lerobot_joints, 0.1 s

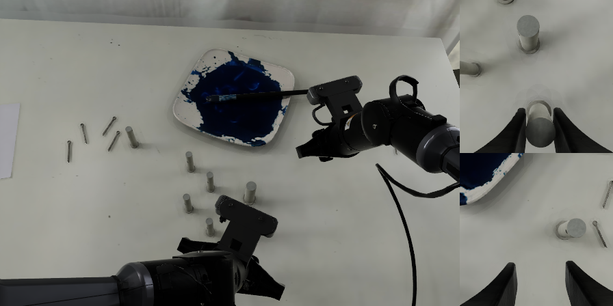R joints 8 97 -61 3 36 -5, 370 -187 102, 36 12 -92, 33 -94 1, 38. L joints -74 98 -55 21 37 -66, 154 -21 85, 32 -18 -93, -43 -90 3, 19. Camera 4 0 716, 49 -1 -87, 2 -100 2
{"right_j1.pos": 8.5, "right_j2.pos": 97.2, "right_j3.pos": -61.0, "right_j4.pos": 2.8, "right_j5.pos": 36.0, "right_j6.pos": -5.0, "right_grip.pos": 38, "left_j1.pos": -73.6, "left_j2.pos": 97.9, "left_j3.pos": -55.5, "left_j4.pos": 21.3, "left_j5.pos": 36.7, "left_j6.pos": -66.3, "left_grip.pos": 19}

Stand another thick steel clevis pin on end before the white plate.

{"right_j1.pos": 6.1, "right_j2.pos": 100.7, "right_j3.pos": -64.4, "right_j4.pos": 1.9, "right_j5.pos": 36.0, "right_j6.pos": -3.8, "right_grip.pos": 40, "left_j1.pos": -74.9, "left_j2.pos": 101.5, "left_j3.pos": -59.0, "left_j4.pos": 23.8, "left_j5.pos": 38.0, "left_j6.pos": -70.6, "left_grip.pos": 6}
